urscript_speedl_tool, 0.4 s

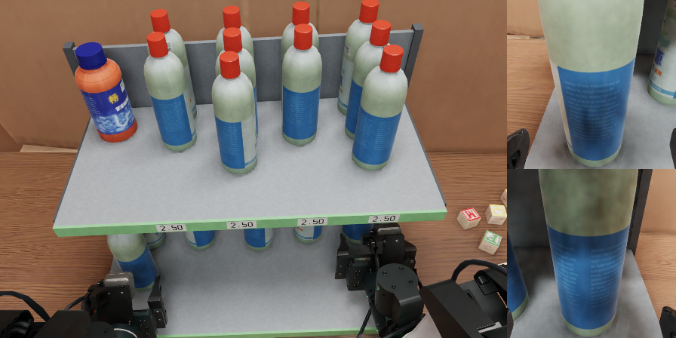R 178 697 447, -4 18 98, 100 0 5, 89. L -246 693 362, -6 21 98, 100 0 6, 86. Camera 793, -3 74 67, 100 5 0

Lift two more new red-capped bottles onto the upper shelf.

speedl(in_tool([0.001, 0.001, 0.002, 0.00, 0.00, 0.00]), a=5) # right
rq_move(20) # right
speedl(in_tool([0.000, -0.001, 0.000, 0.00, 0.00, 0.00]), a=5) # left
rq_move(29) # left
